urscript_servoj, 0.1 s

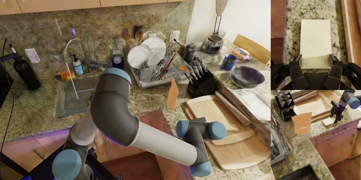R joints -232 -60 96 -119 -66 -107, 557 -333 22, 26 33 -91, 80 -60 1, 56. Camera -5 -387 854, 55 46 -69, 64 -77 0
servoj([-4.0497, -1.0391, 1.6695, -2.0831, -1.1483, -1.8613])
rq_move(88)

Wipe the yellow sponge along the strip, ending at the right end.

servoj([-4.0239, -1.0434, 1.6774, -2.0981, -1.1453, -1.8345])
rq_move(208)
